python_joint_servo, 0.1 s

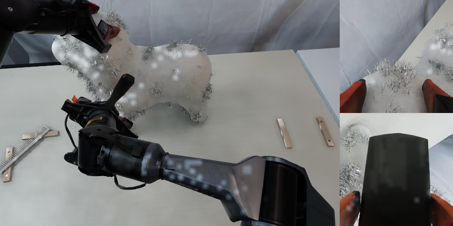R joints 65 116 -101 -47 58 -64, 340 97 214, 75 10 -65, 33 81 49, 68. L joints -9 109 -117 -27 52 51, 478 66 369, 64 -55 -54, -76 -58 -31, 59. Camera 1 0 701, 55 -11 -83, -14 -99 3
right.servo_j([1.127, 2.019, -1.769, -0.819, 1.011, -1.123])
right.gripper.move(0.068)
left.servo_j([-0.156, 1.899, -2.038, -0.466, 0.915, 0.884])
left.gripper.move(0.059)

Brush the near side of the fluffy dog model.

right.servo_j([1.129, 2.033, -1.782, -0.806, 1.033, -1.110])
right.gripper.move(0.028)
left.servo_j([-0.154, 1.906, -2.026, -0.464, 0.931, 0.877])
left.gripper.move(0.060)
